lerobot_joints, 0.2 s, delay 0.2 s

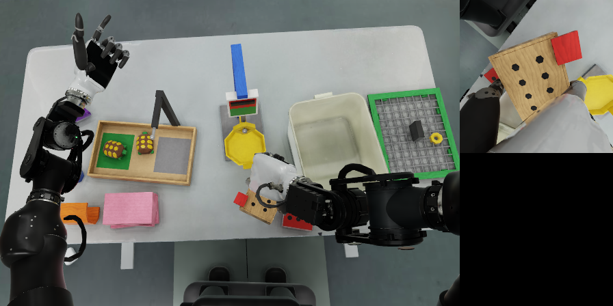R joints 118 -18 -43 115 -91 -1 -20, 319 -63 82, 8 -8 -99, 71 71 0, 79, tips 51 72 228, 59 173 218, 11 109 168, -6 123 161, -22 138 155. L joints -51 20 -50 -27 -4 -26 2, 639 285 235, 62 -51 60, 63 -14 -77, 94, tips -70 60 227, -75 178 213, -16 105 170, 1 120 164, 17 134 159. Camera 160 -10 869, 29 5 -96, 1 -100 -5
{"right_j1.pos": 117.9, "right_j2.pos": -17.8, "right_j3.pos": -43.4, "right_j4.pos": 114.7, "right_j5.pos": -90.6, "right_j6.pos": -1.3, "right_j7.pos": -19.8, "right_grip.pos": 83, "right_thumb_x.pos": 51.1, "right_thumb_y.pos": 71.5, "right_thumb_z.pos": 227.9, "right_index_x.pos": 59.3, "right_index_y.pos": 173.3, "right_index_z.pos": 218.3, "right_middle_x.pos": 10.8, "right_middle_y.pos": 109.2, "right_middle_z.pos": 167.9, "right_ring_x.pos": -5.8, "right_ring_y.pos": 123.4, "right_ring_z.pos": 161.1, "right_little_x.pos": -22.4, "right_little_y.pos": 137.7, "right_little_z.pos": 155.3, "left_j1.pos": -51.2, "left_j2.pos": 19.6, "left_j3.pos": -49.8, "left_j4.pos": -26.6, "left_j5.pos": -3.6, "left_j6.pos": -26.1, "left_j7.pos": 2.4, "left_grip.pos": 100, "left_thumb_x.pos": -70.2, "left_thumb_y.pos": 60.5, "left_thumb_z.pos": 227.5, "left_index_x.pos": -75.4, "left_index_y.pos": 178.4, "left_index_z.pos": 213.1, "left_middle_x.pos": -15.7, "left_middle_y.pos": 105.2, "left_middle_z.pos": 169.9, "left_ring_x.pos": 0.8, "left_ring_y.pos": 120.2, "left_ring_z.pos": 164.3, "left_little_x.pos": 17.5, "left_little_y.pos": 134.2, "left_little_z.pos": 158.6}

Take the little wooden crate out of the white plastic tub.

{"right_j1.pos": 113.4, "right_j2.pos": -14.1, "right_j3.pos": -44.6, "right_j4.pos": 111.4, "right_j5.pos": -94.2, "right_j6.pos": -3.1, "right_j7.pos": -21.2, "right_grip.pos": 65, "right_thumb_x.pos": 51.4, "right_thumb_y.pos": 71.5, "right_thumb_z.pos": 227.9, "right_index_x.pos": 59.5, "right_index_y.pos": 173.4, "right_index_z.pos": 218.2, "right_middle_x.pos": 10.8, "right_middle_y.pos": 109.2, "right_middle_z.pos": 167.9, "right_ring_x.pos": -5.8, "right_ring_y.pos": 123.4, "right_ring_z.pos": 161.1, "right_little_x.pos": -22.4, "right_little_y.pos": 137.7, "right_little_z.pos": 155.3, "left_j1.pos": -51.2, "left_j2.pos": 19.6, "left_j3.pos": -49.8, "left_j4.pos": -26.6, "left_j5.pos": -3.6, "left_j6.pos": -26.1, "left_j7.pos": 2.4, "left_grip.pos": 100, "left_thumb_x.pos": -70.2, "left_thumb_y.pos": 60.4, "left_thumb_z.pos": 227.5, "left_index_x.pos": -75.4, "left_index_y.pos": 178.4, "left_index_z.pos": 213.1, "left_middle_x.pos": -15.7, "left_middle_y.pos": 105.2, "left_middle_z.pos": 169.9, "left_ring_x.pos": 0.8, "left_ring_y.pos": 120.2, "left_ring_z.pos": 164.3, "left_little_x.pos": 17.5, "left_little_y.pos": 134.2, "left_little_z.pos": 158.6}
